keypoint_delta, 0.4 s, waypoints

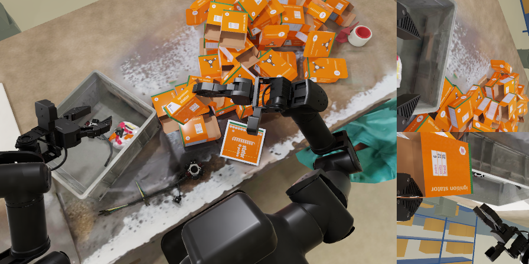R -5 677 380, -93 29 23, -30 -95 -5, 2. L -330 748 325, 39 62 68, 89 -8 -44, 85. Camera 981, 0 94 33, 100 0 0

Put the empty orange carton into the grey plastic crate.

R500500500498496499501505500 L614475505540473432595483487
